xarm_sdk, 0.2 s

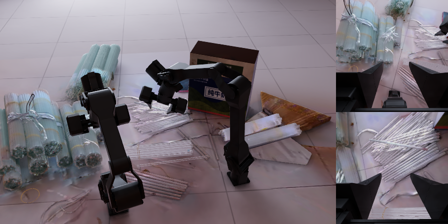R 349 -20 103, 39 13 -91, -39 -88 -29, 67. L 161 235 230, 58 5 -81, 8 -100 0, 59. Camera -703 251 945, 75 -22 -62, -28 -96 0
right.set_servo_cartesian([348.8, -19.9, 103.3, -162.2, -16.8, -29.0])
right.set_gripper_position(658)
left.set_servo_cartesian([161.1, 235.4, 230.1, -179.9, -35.9, 4.6])
left.set_gripper_position(581)

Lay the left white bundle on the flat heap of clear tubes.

right.set_servo_cartesian([369.9, 43.8, 98.2, -160.1, -19.7, -24.2])
right.set_gripper_position(656)
left.set_servo_cartesian([162.8, 234.2, 228.8, -179.9, -35.4, 4.7])
left.set_gripper_position(591)
